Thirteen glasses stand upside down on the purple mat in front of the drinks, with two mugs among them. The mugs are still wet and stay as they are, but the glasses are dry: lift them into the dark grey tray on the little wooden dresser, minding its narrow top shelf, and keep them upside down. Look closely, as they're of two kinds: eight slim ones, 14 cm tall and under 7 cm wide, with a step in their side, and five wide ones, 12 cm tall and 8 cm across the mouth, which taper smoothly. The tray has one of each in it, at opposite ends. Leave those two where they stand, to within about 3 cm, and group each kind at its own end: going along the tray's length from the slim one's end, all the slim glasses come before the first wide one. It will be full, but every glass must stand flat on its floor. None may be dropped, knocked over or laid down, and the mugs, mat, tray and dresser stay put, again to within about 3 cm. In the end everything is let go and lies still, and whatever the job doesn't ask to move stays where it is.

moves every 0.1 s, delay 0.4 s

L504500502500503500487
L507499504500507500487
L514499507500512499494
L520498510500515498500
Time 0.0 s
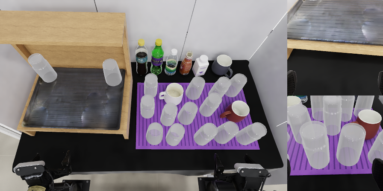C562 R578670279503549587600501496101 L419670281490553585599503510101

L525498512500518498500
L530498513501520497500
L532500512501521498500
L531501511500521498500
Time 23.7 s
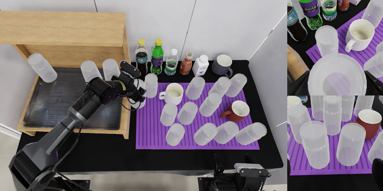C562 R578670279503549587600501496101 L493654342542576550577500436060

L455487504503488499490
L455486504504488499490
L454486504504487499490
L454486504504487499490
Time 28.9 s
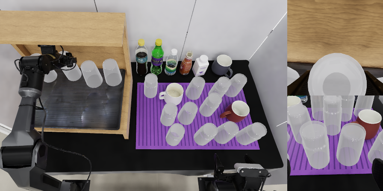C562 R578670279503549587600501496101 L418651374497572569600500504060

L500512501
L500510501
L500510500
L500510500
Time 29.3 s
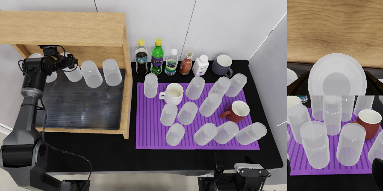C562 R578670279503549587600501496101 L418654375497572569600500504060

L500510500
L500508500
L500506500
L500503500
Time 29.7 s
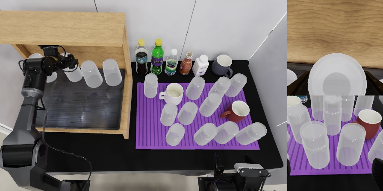C562 R578670279503549587600501496101 L418655375497572569600500504060

hold
hold
hold
R500500500500500500479 L500500500500499500514
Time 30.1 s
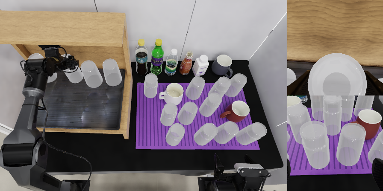C562 R578670279503549587600501496101 L418657375497573568600500504060

R500500500500500500479 L500500500500499500511
R500500500500500500490 L500500500500500500508
L500502498
L500503498
L500503498
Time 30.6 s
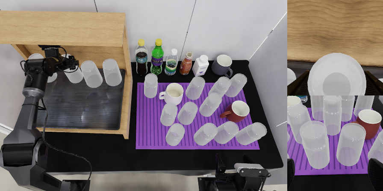C562 R578670279503549587600501496086 L418657376497573569600500504066

R500500505 L500498492
R500500510 L501493487
R500501517 L502490476
R501501523500501499500 L503491468
R501502528499502499500 L509495462497502500500
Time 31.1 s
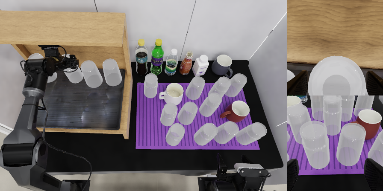C562 R578670279503549587600501496081 L418656376497572569600500504070

R501502530499503499500 L514498460496504500500
R501502531 L523503463496506501500
R501502531498500500500 L530507466496509501500
R501502531496499500500 L537510474497511501500
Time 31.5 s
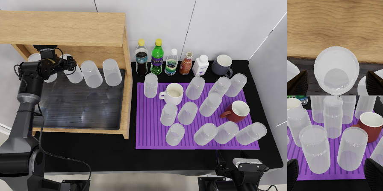C562 R578670283503549587600501496081 L418651369497571570600500504070

R501502531495499500500 L539512479497512501500
R501502531495499500500 L541513485498513501500
R501500531495499500500 L542512489499513501500
R501498531494499500500 L543511492499513501500
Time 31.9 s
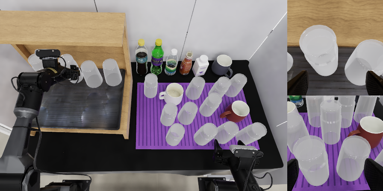C562 R578671293505551586600501494081 L426649358503572570600500497070

R501498531494499500500 L543511494500513501500
R501498532494499500500 L543511494500513501500
R501499532493499500500 L543513495500513501500
R500499532493499500500 L544514493499513501500
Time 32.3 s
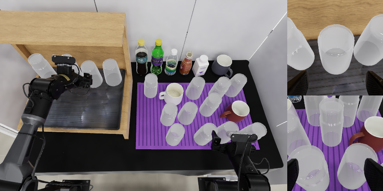C562 R578673302504558582600501494081 L440652353512573567598500483070

R500500532494499500500 L544516492499513501500
R500501531494499500500 L543516489498513501500
R501501531495500500500 L541516486499513502500
R501500532496500500500 L540515481499513502500
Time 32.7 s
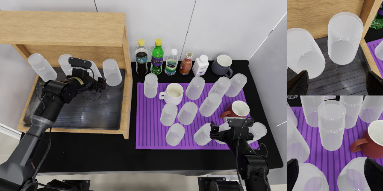C562 R578673311504565576600500495081 L455653350522572566595500468070

R501500532496499500500 L539514478499513501500
R501501532 L537513475499513501500
R501502532 L535512474499513501500
R501502533 L535511473499513501500
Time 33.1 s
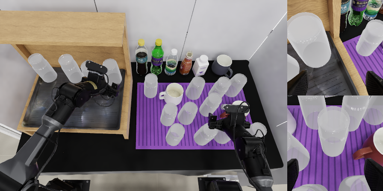C562 R578674320503571570600500496081 L469656346531572562589500455070

R501501533 L536510473500513501500
R500500523 L537510474500513500500
R500499513 L537511475500512500500
R500499507 L537513476500512501500
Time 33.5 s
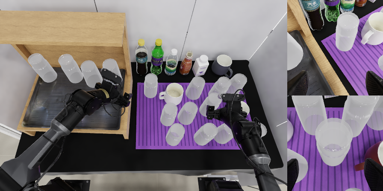C562 R579676330502574567600500496081 L481659338539573556582500442070

R500498506 L538516476499512501500
R500499505 L537518476499512502500
R500499505 L536518475499512502500
R500499504 L536518474499512502500
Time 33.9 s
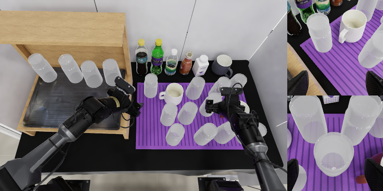C562 R579676336502574567600500496081 L493660330548572550573500431070

R500499502 L535517473500512501500
L535517473500511501500
L535517473500511501500
L524515482499507501500
